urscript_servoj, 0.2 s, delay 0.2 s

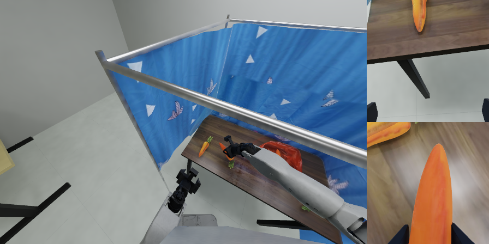R joints -11 -51 39 99 -48 -46 -1, 535 -256 110, 43 26 -86, 51 -86 -1, 33. L joints -27 16 -27 -117 -9 34 4, 360 11 127, 69 -39 -61, -57 -81 -12, 89. Torso joints -183. Base. Camera 158 62 861, 66 0 -75, 0 -100 0
servoj([-0.1908, -0.8961, 0.6763, 1.7256, -0.8455, -0.8097, -0.0141]) # right
rq_move(160) # right
servoj([-0.4722, 0.2830, -0.4710, -2.0507, -0.1570, 0.5943, 0.0719]) # left
rq_move(2) # left
set_torso([-0.183])
set_base([0.000, 0.000, 0.0000])

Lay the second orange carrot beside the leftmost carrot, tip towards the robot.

servoj([-0.3999, -0.9474, 0.9169, 1.6522, -0.6015, -0.6427, 0.3475]) # right
rq_move(220) # right
servoj([-0.4722, 0.2831, -0.4710, -2.0445, -0.1570, 0.5822, 0.0719]) # left
set_torso([-0.181])
set_base([0.000, 0.000, -0.0006])
